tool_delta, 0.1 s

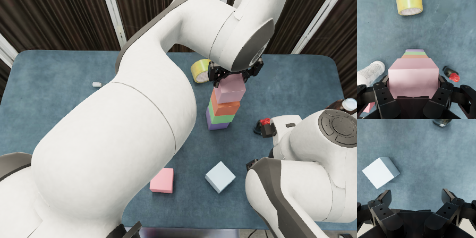R 251 680 132, 0 100 0, 99 0 13, 85. L 146 602 365, -1 100 0, 99 1 14, 67. Camera 869, 0 92 38, 100 0 0

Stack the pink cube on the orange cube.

R500500500500500500501 L499500502500500500460
